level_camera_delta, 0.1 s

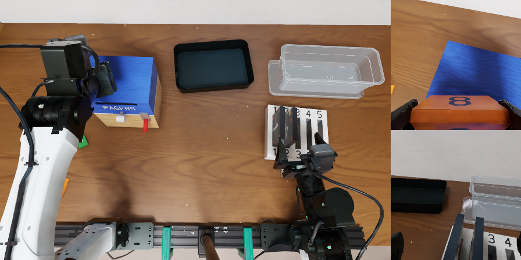R 261 605 178, -9 8 99, 99 -6 10, 91. L -250 527 321, -18 68 71, 97 0 25, 66. Camera 786, 0 95 32, 100 0 0

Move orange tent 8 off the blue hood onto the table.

R500500500 L467485489504492501495
